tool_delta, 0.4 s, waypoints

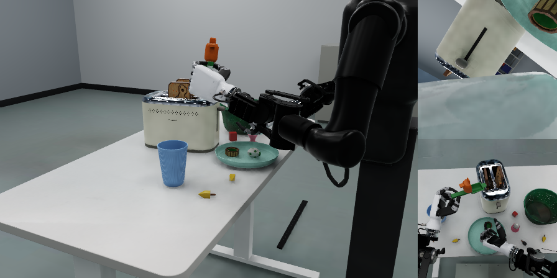R 98 316 1198, -92 9 37, -26 57 -78, 45, tips -45 117 186, -45 180 203, -49 123 148, -68 130 137, -88 137 128. L 3 140 1109, 12 -49 86, -98 -19 2, 14, tips 36 116 189, 39 168 199, 43 125 148, 65 130 141, 85 134 133. Camera 403, 0 31 95, 100 0 0

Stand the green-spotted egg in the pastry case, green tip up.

R543521483485543527506i500499500 L500500500500500500486t500500500i500500500
